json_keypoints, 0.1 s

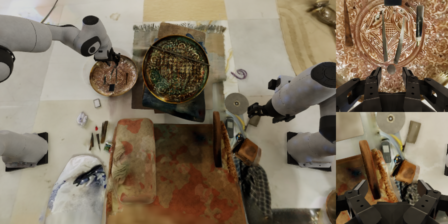R 74 -382 322, 1 1 -100, -23 -97 -1, 85. L 516 328 59, 0 -1 -100, 0 100 -1, 37. Camera -154 -23 1017, 34 1 -94, 0 -100 -1
{"right": {"points": [72.3, -383.2, 441.9, 86.0, -330.9, 322.6, 62.1, -433.1, 321.2]}, "left": {"points": [516.3, 329.3, 178.9, 516.0, 357.2, 58.7, 515.9, 299.8, 59.1]}}

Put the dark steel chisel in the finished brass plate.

{"left": {"points": [468.4, 336.2, 210.6, 467.4, 363.8, 90.5, 468.4, 307.7, 90.7]}}
